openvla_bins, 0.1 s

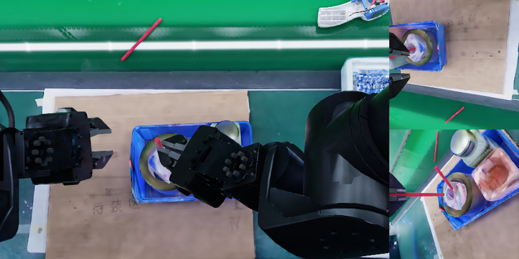R -33 30 644, -51 -13 85, -51 84 -18, 4. L -129 18 638, 26 -3 96, -7 -100 -1, 23. Camera 844, -4 -24 -97

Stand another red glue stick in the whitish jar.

129 131 132 127 128 127 0 128 128 128 128 128 128 58
